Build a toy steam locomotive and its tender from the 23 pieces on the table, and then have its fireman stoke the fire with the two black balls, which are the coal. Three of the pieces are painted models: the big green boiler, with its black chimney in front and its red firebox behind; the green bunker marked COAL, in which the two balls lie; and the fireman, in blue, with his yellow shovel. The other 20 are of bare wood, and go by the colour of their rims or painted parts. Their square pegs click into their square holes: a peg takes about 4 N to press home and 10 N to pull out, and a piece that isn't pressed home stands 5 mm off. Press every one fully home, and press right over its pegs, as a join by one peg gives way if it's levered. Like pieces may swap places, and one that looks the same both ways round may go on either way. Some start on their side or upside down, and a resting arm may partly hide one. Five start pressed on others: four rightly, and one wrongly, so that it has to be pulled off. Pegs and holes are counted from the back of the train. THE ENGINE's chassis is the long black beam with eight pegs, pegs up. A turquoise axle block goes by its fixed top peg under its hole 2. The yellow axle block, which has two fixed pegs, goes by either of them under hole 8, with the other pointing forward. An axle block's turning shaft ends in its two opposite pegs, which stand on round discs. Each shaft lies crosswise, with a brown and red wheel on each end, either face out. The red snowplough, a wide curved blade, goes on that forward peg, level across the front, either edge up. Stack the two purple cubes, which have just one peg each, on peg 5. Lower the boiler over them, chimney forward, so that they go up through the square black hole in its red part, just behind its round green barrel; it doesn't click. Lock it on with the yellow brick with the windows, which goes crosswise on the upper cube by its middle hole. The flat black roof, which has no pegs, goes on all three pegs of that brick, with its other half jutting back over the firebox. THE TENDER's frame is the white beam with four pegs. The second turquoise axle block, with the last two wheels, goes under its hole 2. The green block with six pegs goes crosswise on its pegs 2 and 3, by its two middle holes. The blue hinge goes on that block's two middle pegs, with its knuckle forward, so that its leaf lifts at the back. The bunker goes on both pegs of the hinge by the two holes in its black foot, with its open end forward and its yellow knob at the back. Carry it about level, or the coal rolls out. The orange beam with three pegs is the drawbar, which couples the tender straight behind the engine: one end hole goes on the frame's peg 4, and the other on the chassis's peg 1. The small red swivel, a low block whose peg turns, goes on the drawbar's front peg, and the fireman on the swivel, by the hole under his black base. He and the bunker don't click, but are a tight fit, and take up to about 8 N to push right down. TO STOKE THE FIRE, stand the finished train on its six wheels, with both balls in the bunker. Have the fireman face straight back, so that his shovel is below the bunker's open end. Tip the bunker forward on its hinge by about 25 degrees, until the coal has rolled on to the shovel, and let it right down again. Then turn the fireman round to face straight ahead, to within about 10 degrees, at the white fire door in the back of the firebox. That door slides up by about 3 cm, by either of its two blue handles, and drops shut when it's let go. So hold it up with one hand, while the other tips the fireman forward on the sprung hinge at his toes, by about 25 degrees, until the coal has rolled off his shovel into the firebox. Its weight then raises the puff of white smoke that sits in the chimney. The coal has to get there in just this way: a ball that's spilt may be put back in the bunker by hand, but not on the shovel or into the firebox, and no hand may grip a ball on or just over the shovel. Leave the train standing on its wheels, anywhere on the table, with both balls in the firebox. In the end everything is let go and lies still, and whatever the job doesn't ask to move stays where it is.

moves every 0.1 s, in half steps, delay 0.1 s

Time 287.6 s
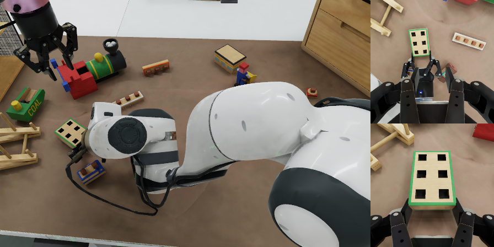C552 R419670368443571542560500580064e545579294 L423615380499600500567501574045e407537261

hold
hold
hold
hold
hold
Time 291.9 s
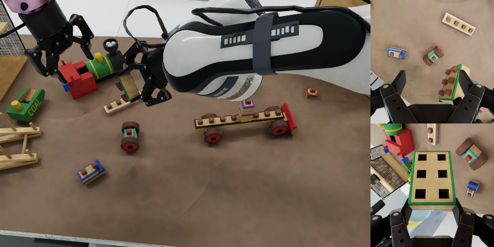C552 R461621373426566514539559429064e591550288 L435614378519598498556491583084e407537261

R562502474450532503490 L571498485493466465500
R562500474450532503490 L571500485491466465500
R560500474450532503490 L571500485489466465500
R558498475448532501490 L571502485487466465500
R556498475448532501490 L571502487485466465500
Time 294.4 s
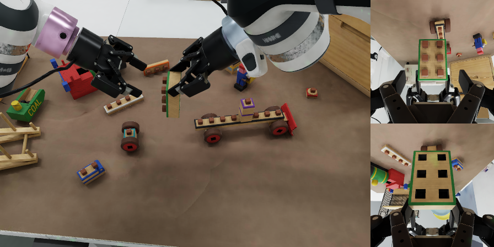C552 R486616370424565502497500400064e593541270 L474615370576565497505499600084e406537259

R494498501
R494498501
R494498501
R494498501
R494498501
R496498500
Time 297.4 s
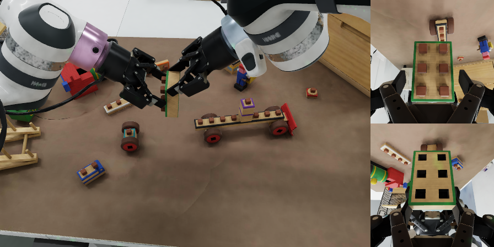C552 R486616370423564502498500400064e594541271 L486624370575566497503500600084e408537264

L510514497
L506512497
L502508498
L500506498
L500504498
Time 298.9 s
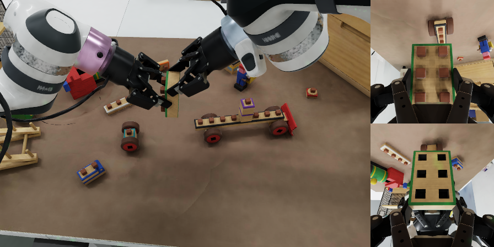C552 R486616370423564502498500400064e594541271 L488626370576566498504498600064e409537265

L500498496
L500498496
L500498496
L502498496
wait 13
R502500502500502500516
R502500502500502500516
R520484500500502500516
R540468498500500500511
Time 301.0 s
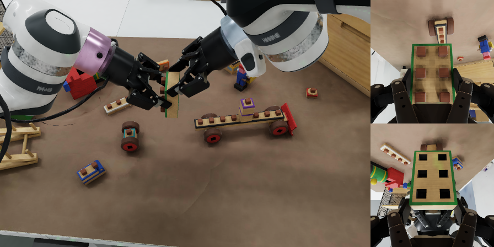C552 R486616371423564502497499400074e593541270 L488626369575566498504498600064e409537264

R552454493 L495500507
R564442496 L491506507
R548452494508498497500 L491508507
R525468490508496497500 L491508507
R502484482508494497500 L493502509
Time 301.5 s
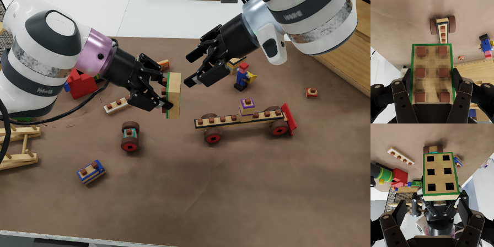C552 R496610373423564502494497400080e590539264 L489626368576565499503498600064e409537263

R492492479506492499500 L497500508
R492496481504492502500 L501500506
R494498482502492502500 L502502504
R497500486502494502500 L504502504
R499502490 L504500504
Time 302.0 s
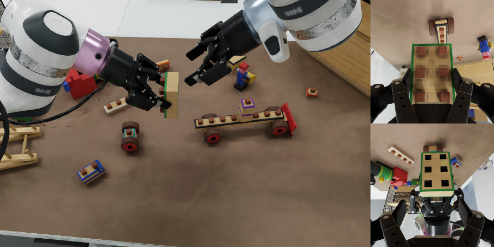C552 R495608371424564502496499400080e586539261 L487626369576565499502498600064e409537263

R501502494 L504500504
R502502498 L504498504
hold
hold
hold
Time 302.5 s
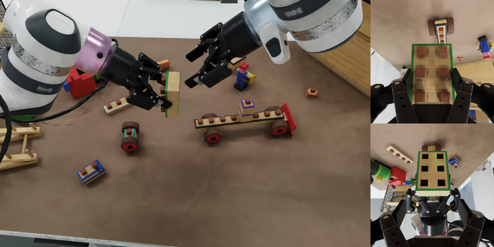C552 R495608370423564502497500400080e585539259 L488626370575566498503498600064e409537264

hold
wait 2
R518484500 L487504509508510501490
R536468499 L474510521516520503490
R554452499 L470512525526530504490
R562442500 L472512527530534503490
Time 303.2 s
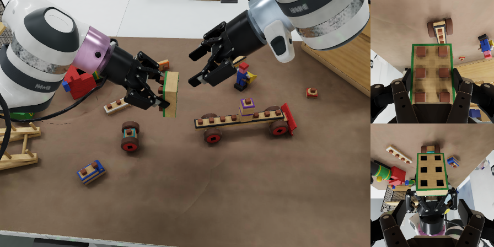C552 R498607370423564501498498400080e584539258 L486627370575567497509494599064e409537265

R572456501511494493500 L478510524532538503490
R581474503519488486500 L482508522532538503490
R562490502517488486500 L488504517524528502490
R564502502520482482500 L486504519524530502490
R568512502524476476500 L482504520526534502490
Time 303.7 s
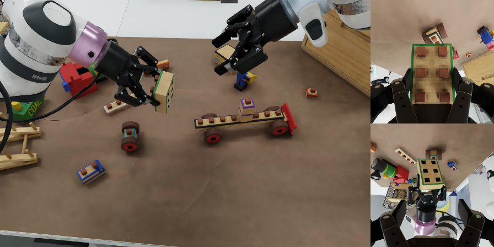C552 R511600371425566502502505400080e580539252 L482628374572569494530477593064e409537270

R576516501525470472500 L478502522530538501490
R583514502527468469500 L476504524532540501490
R585512504527466469500 L476504524532542499490
R585510506529464469500 L476504524532542499490
R585510506527462469500 L476502524532544499490
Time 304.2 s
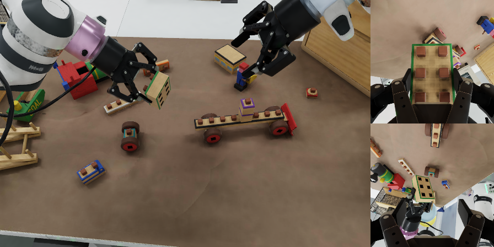C552 R524603371435576502520520404080e580539251 L478629377569572491550462577064e409538274

R585510506525460470500 L476502524532544499490
R585510508525460470500 L476502524530544499490
R585510508523458470500 L478502524530544497490
R585510508521458470500 L478502526530544497490
R585510508521456470500 L478502526530544497490
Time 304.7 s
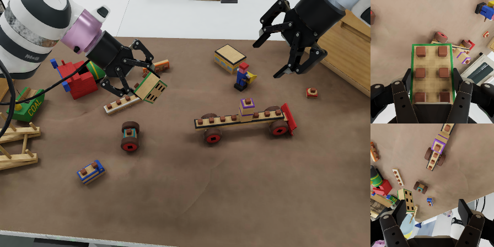C552 R539605371448585501546529416080e580539250 L474630380565575487568449552064e409539278

R585512510519456470500 L476502526530546497490
R587512510519456470500 L476500524528546495490
R587512510517454470500 L478500524528546495490
R585512510515454470500 L478502526528546493490
R585512512513454471500 L478502526528546493490
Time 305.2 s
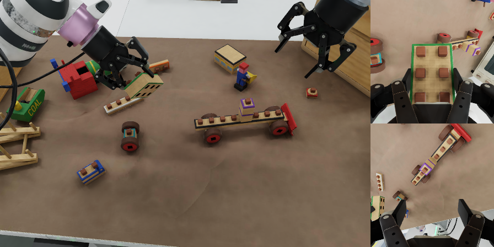C552 R554607372463593501570529435080e581538251 L469631384562577483579442521064e409540284

R585514512511452471500 L478502526526548494490
R586514514511452471500 L478502526526548494490
R586516516510450473500 L478502526526548494490
R584516516508450473500 L480502526525548492490
R584520518506450473500 L480502524525548492490
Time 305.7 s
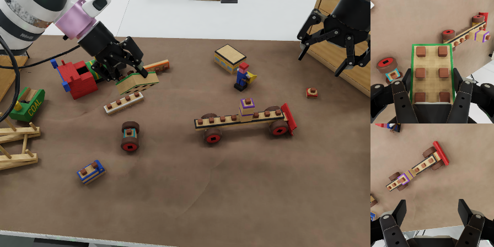C552 R569610372479598500589519459080e582538251 L464632388558579479579440488064e409542289

R582522521506450473500 L480502524523546490490
R576522523504454476500 L482502522521544490490
R561518525504462482500 L488500519515534493490
R551518525505470486500 L491500515513528493490
R545516526505476487500 L495498513509524493490
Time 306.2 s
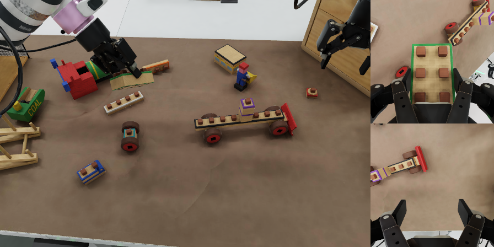C552 R582612371492600498598507482080e583538252 L460633392554580476570441461064e409544294

R541516526505480489500 L497498508507520493490
R536516525505484489500 L497496506506516495490
R532518525505486491500 L499496506506514495490
R530518525505486491500 L498496504506512495490
R530518523505486491500 L500496504504512496490
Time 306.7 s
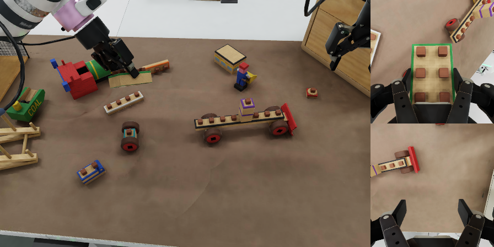C552 R587613372496600498599504490080e584538253 L459633393553581474565442451064e409545296

R530518523503486492500 L500498504504512496490
R526518524503488492500 L500498504504510496490
R520516524503490494500 L502496504502508496490
R514514525503492494500 L502496502500506496490
R512514525505492493500 L502496500500504496490
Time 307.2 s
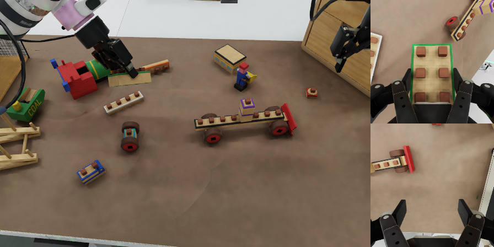C552 R590614372498600497600502493080e585538253 L459634394552581473562443447064e409545297

R512512525505492493500 L504496500
R510512523506492495500 L504496500
R506512520504494496500 L504496500
R499510512 L504498500
R497506506
